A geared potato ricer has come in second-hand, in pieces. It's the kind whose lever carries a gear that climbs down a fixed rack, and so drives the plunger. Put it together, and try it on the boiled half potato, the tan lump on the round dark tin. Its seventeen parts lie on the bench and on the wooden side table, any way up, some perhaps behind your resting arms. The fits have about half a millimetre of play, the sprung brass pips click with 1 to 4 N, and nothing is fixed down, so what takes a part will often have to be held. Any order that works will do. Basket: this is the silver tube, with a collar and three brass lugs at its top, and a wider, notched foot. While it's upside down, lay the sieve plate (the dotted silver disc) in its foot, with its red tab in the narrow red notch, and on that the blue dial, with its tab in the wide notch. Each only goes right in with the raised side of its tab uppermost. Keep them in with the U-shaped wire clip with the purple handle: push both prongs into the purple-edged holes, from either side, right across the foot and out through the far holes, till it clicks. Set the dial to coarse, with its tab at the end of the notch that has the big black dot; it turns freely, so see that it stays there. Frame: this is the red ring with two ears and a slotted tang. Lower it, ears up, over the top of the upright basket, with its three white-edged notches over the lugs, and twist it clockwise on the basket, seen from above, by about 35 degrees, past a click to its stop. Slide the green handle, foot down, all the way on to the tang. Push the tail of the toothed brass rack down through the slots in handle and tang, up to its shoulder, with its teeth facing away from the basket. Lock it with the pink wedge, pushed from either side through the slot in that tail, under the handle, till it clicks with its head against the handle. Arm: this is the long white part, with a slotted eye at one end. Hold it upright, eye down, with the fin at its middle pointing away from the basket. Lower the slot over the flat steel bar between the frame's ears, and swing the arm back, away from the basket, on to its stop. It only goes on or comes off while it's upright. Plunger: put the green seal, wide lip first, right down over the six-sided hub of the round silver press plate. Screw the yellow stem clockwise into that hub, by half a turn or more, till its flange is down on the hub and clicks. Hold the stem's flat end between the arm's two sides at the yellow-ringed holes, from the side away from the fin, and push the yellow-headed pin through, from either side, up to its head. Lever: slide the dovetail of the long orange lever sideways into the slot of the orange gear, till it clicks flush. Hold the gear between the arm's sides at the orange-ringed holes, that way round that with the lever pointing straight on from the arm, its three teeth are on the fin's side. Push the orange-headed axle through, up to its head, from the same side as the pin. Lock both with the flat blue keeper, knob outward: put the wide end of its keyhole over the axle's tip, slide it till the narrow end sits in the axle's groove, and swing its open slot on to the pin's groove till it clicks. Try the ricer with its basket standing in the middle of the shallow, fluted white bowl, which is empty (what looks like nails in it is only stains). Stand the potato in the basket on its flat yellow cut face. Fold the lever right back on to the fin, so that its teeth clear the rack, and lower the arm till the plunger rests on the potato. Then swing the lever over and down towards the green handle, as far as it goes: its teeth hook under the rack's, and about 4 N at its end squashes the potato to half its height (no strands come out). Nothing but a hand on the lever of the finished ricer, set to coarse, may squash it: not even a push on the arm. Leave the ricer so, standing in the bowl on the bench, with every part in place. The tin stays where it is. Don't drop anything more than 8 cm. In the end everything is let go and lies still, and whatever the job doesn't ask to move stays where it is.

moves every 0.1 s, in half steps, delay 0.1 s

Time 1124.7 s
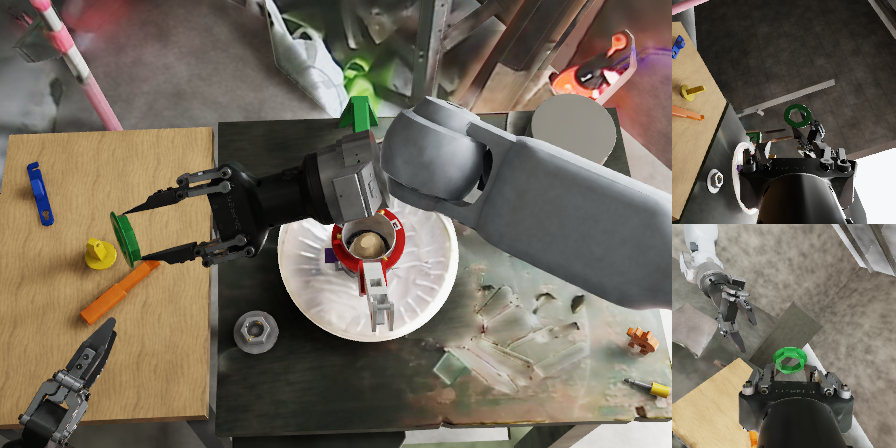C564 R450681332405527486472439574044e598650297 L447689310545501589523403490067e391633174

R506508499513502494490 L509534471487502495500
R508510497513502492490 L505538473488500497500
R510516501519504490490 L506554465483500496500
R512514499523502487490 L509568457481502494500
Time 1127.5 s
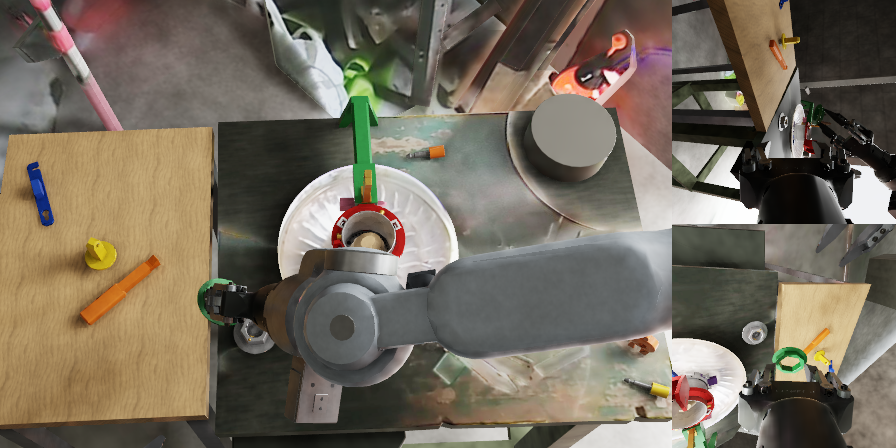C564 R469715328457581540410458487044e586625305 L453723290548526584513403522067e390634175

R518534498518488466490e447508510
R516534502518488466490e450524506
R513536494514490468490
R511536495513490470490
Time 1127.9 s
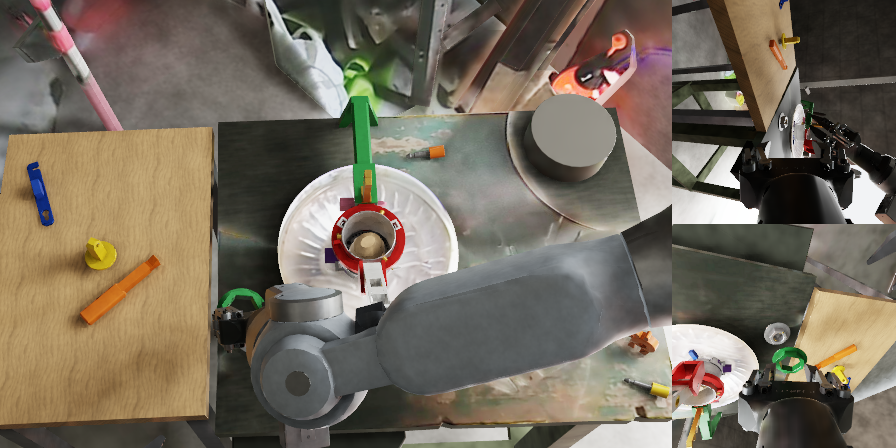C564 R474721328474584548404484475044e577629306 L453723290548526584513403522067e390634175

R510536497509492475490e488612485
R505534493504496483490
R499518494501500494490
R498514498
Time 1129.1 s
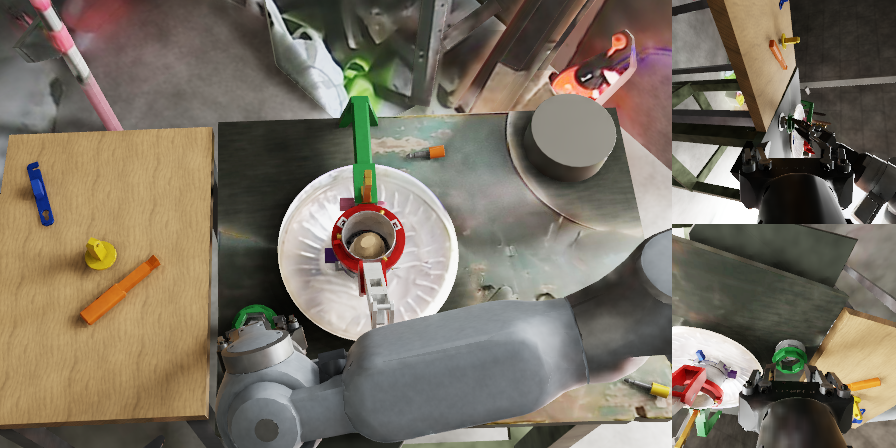C564 R475732327484584551405500470044e573650303 L453723290548526584513403522067e390634175

R500500504
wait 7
R498504502
R496508502500498502490
R498510500
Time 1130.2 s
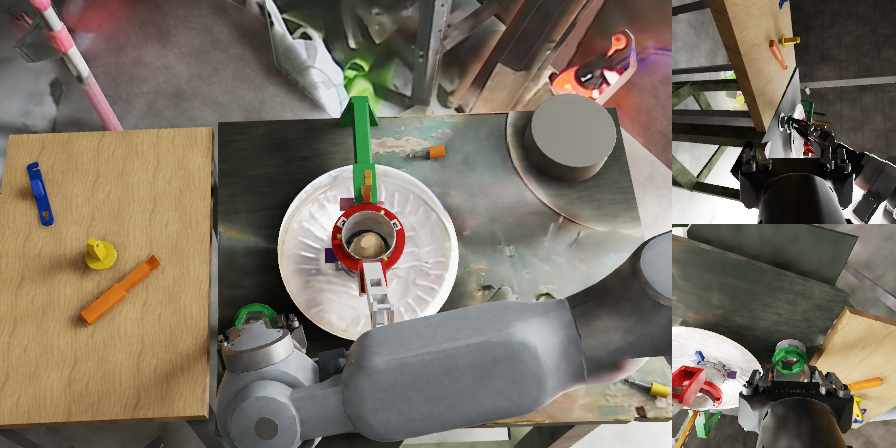C564 R475733328483584551405499470044e574650302 L453723290548526584513403522067e390634175

R502514500
R502514498
R502514498
R502514498e503520492
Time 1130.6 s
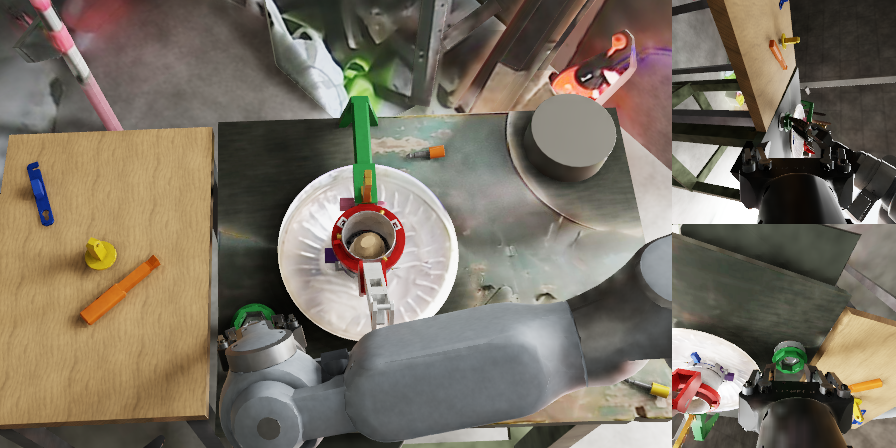C564 R475734328482584552405498470044e574652302 L453723290548526584513403522067e390634175

R504518498e505524489
R505522495
R502512500
R500506500
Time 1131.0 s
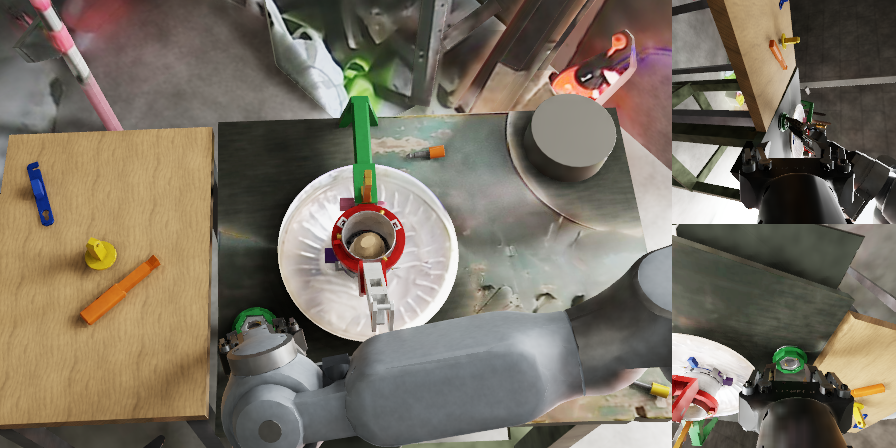C564 R475737328483584551405499470044e574654301 L453723290548526584513403522067e390634175

R500504498
hold
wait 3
R502502498500500500514 L493494495502504514500
R502502498500500500511 L485488490501510530500
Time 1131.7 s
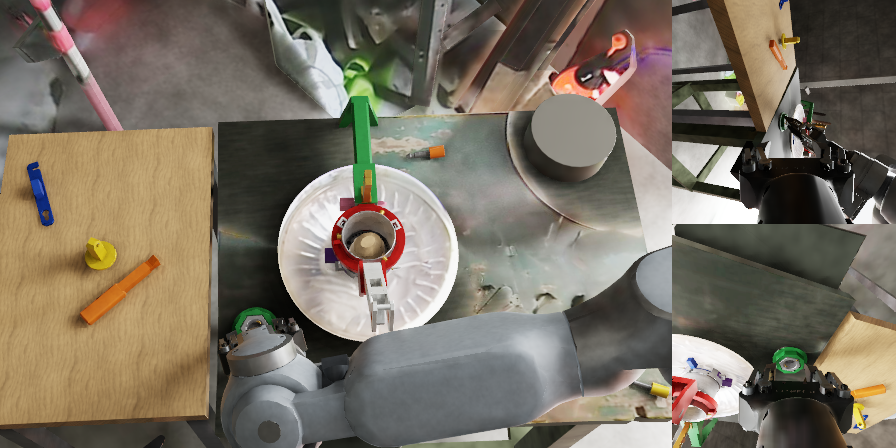C564 R475737328483584551405499470044e574654301 L452723290548527584517404522067e390631175

R505484489500500500509 L485480490502512536500
R506466481 L485476494504512536500
R511452475499504510500 L483478496504514536493
R515448472500506520500 L482480500504514536493
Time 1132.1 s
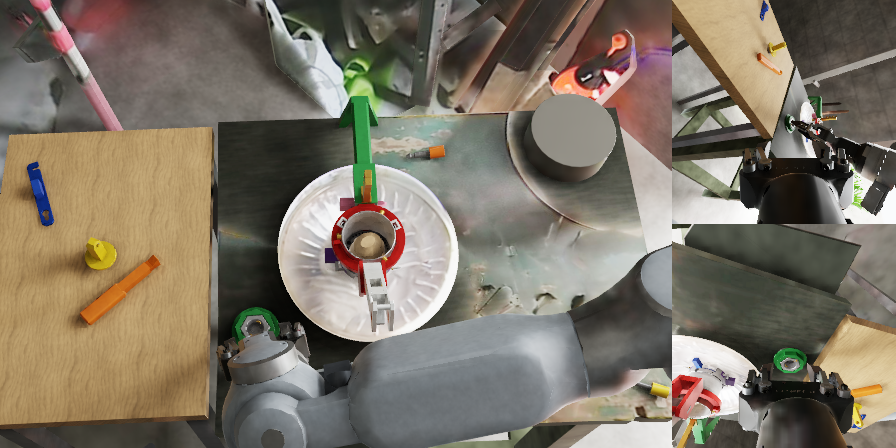C564 R476733324481584551405497471053e578654300 L448720288546539580544412517066e388620176

R520464480501508528500 L482480504504514536491
R515480486500510534500 L481480506502516534495
R519492488496512537500 L479480510502518534495
R519492488496512537500e583540452 L480484514502518534500
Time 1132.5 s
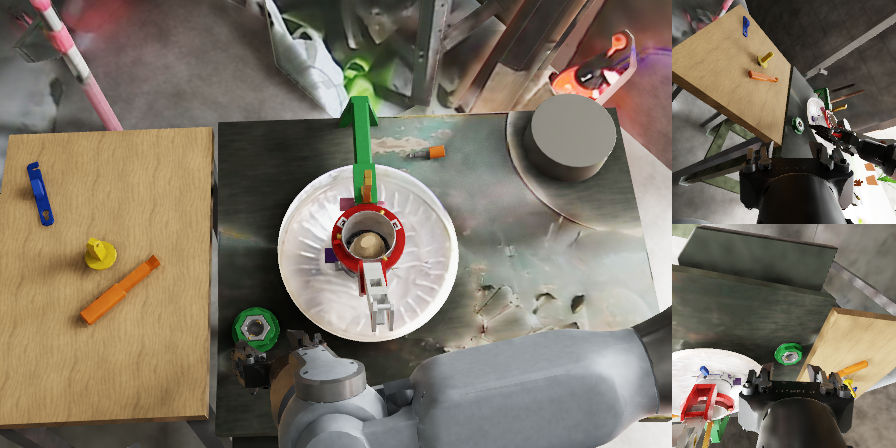C564 R479728322466578553406475477053e591657296 L443717289543549576567427509057e388611177

R523490489496512535500e584540446 L480486516502518534500
R523492487494512535500 L480486518502520534500
R523490489494512537500 L478486523502522532494
R525492489494510537500 L477486527502522532494
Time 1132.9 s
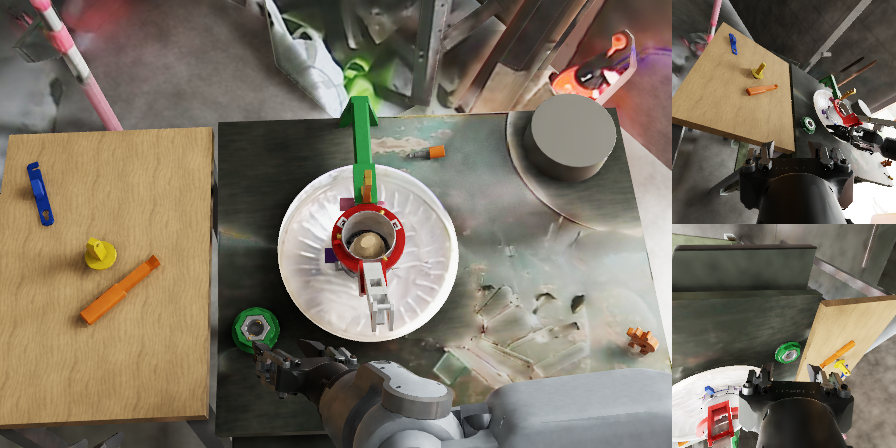C564 R483727320451569554414451485053e607663285 L437715293540558571584445498054e387605179

R529492489492510535500 L475488529500522532492
R531490490492510535500 L477490531500522532495
R531490490490508535500 L478492535500524532500
R535494490488508536500 L478494535499526530500
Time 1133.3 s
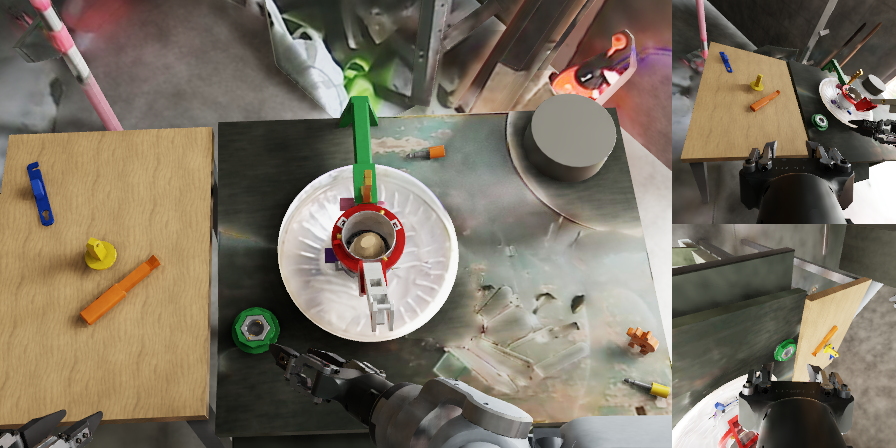C564 R487725317438558553429430493053e622666271 L432713299536568564593466484047e385603184

R537492492490508535500e563504414 L476494539499526530495
R541496489488506534500e557502415 L471496542499524530495
R543498485486504534500 L473496543499526528493
R549498490488506532500 L473500543497526529495
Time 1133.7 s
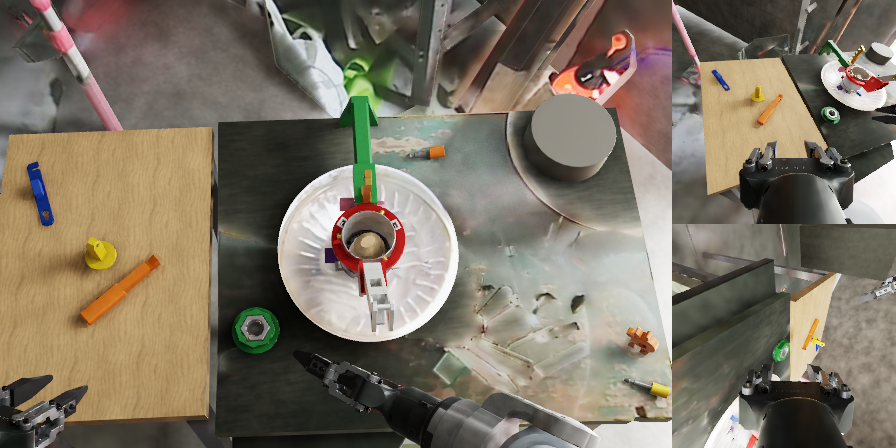C564 R493723313425544550450413502053e633665255 L428712307532575557593486466041e380605192

R555500486486504532500 L475502545497528529500
R560500483486502532500 L477500547497528527500
R573506484489502525500 L479502541497524523500e479498561
R576510479490500519500 L480502537498522520500e483494558
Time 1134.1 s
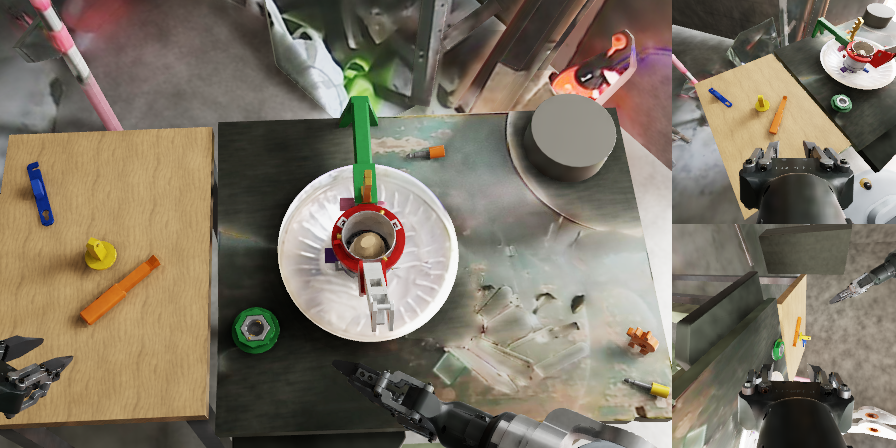C564 R504722309417530547472405511053e641660243 L423712317528582550585502448038e375607203

R570510480491500513500 L483504528496520519500
R541508493497502506500 L484504536496522521493
R514504500e504500485 L483506544497528523493
L483508546495530523494
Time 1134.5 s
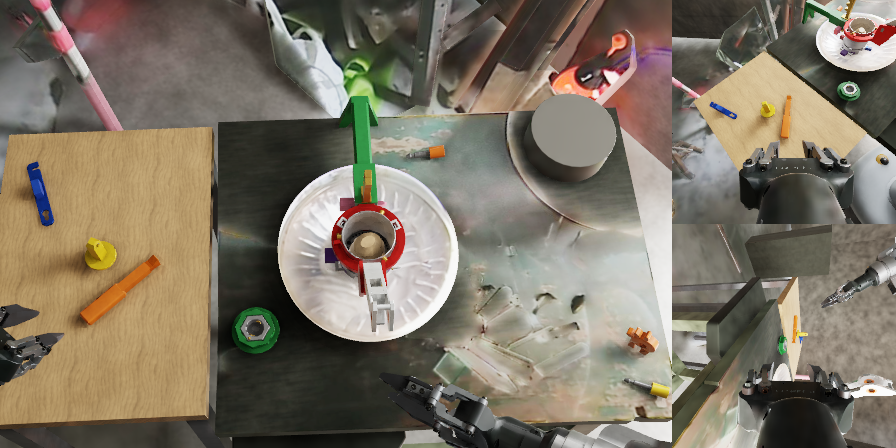C564 R512723306415526546478404514053e645656237 L421713324524587543573513433033e372609215

L481508546495528523500
L487508546494530521500
L489508546492530521500
L489510546492530519500
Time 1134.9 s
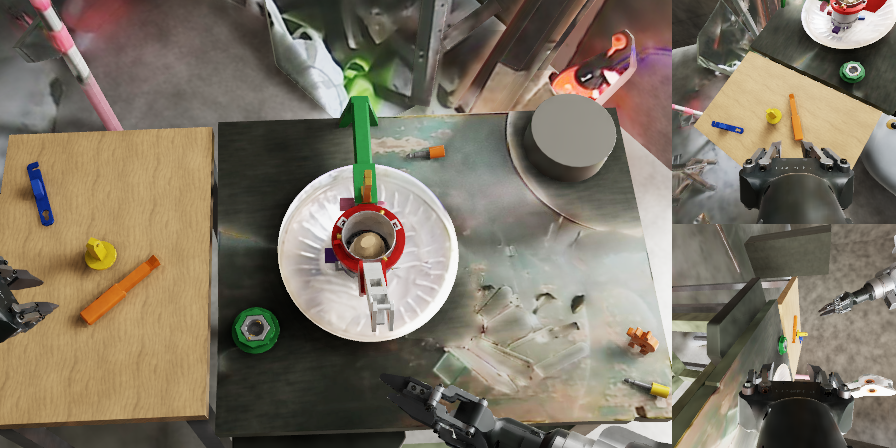C564 R512723306416526547478404514053e645657236 L419715332518592534553520417031e371615229

L493510543492530519500
L493512541492532517500
L501512540492532515500
L498510538492532517500
